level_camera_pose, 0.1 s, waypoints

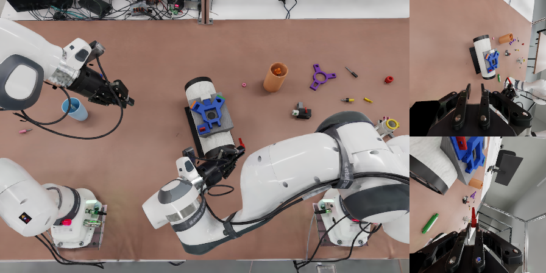R 114 764 235, 76 25 60, -7 -89 46, 15. L -244 666 361, 53 85 0, 85 -53 2, 27. Camera 1038, 0 94 35, 100 0 0
R529691309576525560493411546015 L439667340553585500585447502027

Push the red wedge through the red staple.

R517699311574515565496404526000 L439666340553585501585447501027
